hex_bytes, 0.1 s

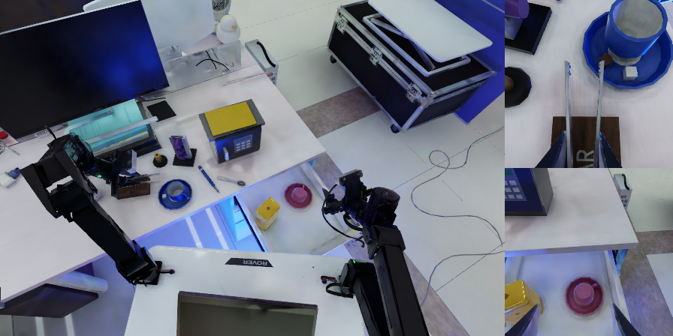R 266 732 352, -34 50 80, 92 1 39, 55. L -381 810 415, 62 77 12, 19 0 -98, 25. Camera 873, 2 87 50, 100 -2 0

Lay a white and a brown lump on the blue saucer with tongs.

8008008008008008006028038067FF800800800BBC
